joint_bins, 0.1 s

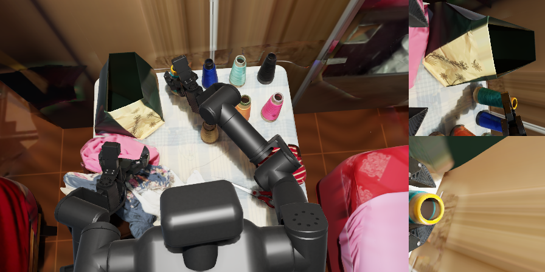R joints -44 -5 41 -76 -44 46 -23, 657 59 177, 74 32 -59, 39 -92 -1, 52. L joints 23 17 16 -160 47 80 20, 363 223 230, 78 -12 -62, -16 -99 0, 108. Camera 27 -20 1331, 30 -1 -95, -7 -100 -1

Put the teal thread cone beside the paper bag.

123 131 132 145 130 118 135 66 128 128 128 128 128 128 128 255
